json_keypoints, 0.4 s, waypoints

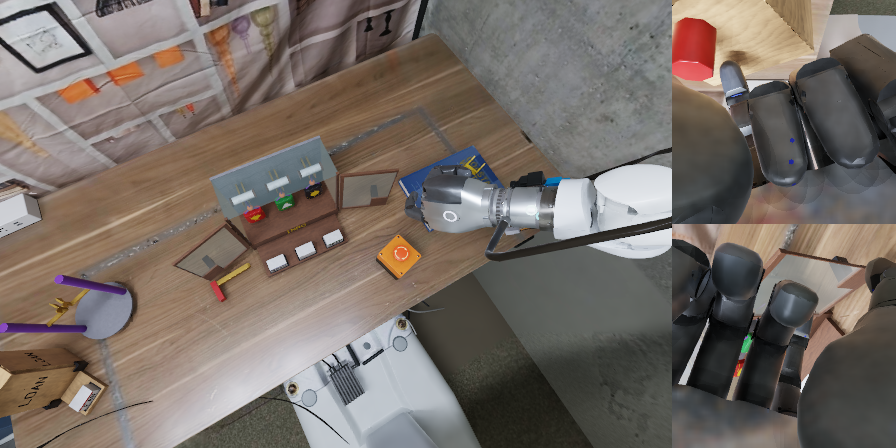R 482 -262 253, 65 -36 -67, -48 -88 -1, 42, tips -53 -133 240, -50 -187 240, -11 -127 172, 11 -127 167, 23 -134 139. L 541 593 197, 17 -26 -95, 82 57 -1, 41, tips -75 139 221, -75 192 222, -32 148 128, -13 151 125, 2 166 111. Camera 351 12 776, 29 -16 -94, -47 -88 0
{"right": {"points": [404.3, -219.0, 334.1, 497.2, -234.6, 253.6, 467.4, -288.6, 253.3], "thumb": [-52.7, -133.2, 240.2], "index": [-50.3, -187.0, 240.1], "middle": [-10.8, -127.3, 172.5], "ring": [10.7, -126.8, 166.8], "little": [22.9, -134.0, 139.4]}, "left": {"points": [520.2, 624.0, 310.8, 565.6, 610.5, 196.5, 515.6, 575.6, 197.0], "thumb": [-75.2, 139.2, 220.5], "index": [-74.7, 191.8, 221.6], "middle": [-32.2, 148.3, 127.6], "ring": [-12.9, 150.6, 125.2], "little": [1.7, 166.1, 111.4]}}

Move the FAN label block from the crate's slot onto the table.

{"right": {"points": [404.2, -218.9, 334.2, 497.7, -233.5, 253.8, 466.8, -289.4, 253.4], "thumb": [-52.6, -133.4, 240.2], "index": [-50.1, -186.4, 240.1]}, "left": {"points": [511.1, 628.2, 345.5, 557.8, 617.4, 230.9, 504.0, 581.8, 230.5]}}
